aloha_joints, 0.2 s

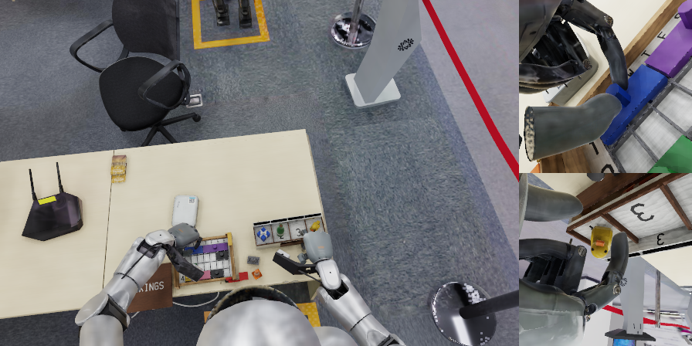R joints -6 -12 33 -83 72 -4 24, 395 -162 79, 21 8 -97, 92 33 23, 31, tips -51 145 34, -14 181 84, -19 120 31, -40 123 35, -59 115 34. L joints -41 25 -58 -54 -52 -16 -25, 413 223 27, -8 8 -99, -67 73 11, 11, tips 45 -121 80, 40 -142 116, 16 -111 61, -1 -116 67, -23 -112 66. Camera 35 -6 1305, 46 -1 -89, -6 -100 -2
[-0.709, 0.428, -1.006, -0.938, -0.899, -0.283, -0.442, 0.12, 0.045, -0.121, 0.080, 0.040, -0.142, 0.116, 0.016, -0.111, 0.061, -0.001, -0.116, 0.067, -0.023, -0.112, 0.066, -0.111, -0.208, 0.581, -1.455, 1.260, -0.076, 0.419, 0.52, -0.051, 0.145, 0.034, -0.014, 0.181, 0.084, -0.019, 0.120, 0.031, -0.040, 0.123, 0.035, -0.059, 0.115, 0.034]

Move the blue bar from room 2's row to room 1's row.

[-0.709, 0.427, -1.008, -0.932, -0.900, -0.283, -0.442, 0.09, 0.045, -0.121, 0.080, 0.040, -0.142, 0.116, 0.016, -0.111, 0.061, -0.001, -0.116, 0.067, -0.023, -0.112, 0.066, -0.111, -0.208, 0.581, -1.455, 1.260, -0.076, 0.419, 0.55, -0.051, 0.146, 0.034, -0.014, 0.180, 0.084, -0.019, 0.120, 0.031, -0.040, 0.123, 0.035, -0.059, 0.115, 0.034]
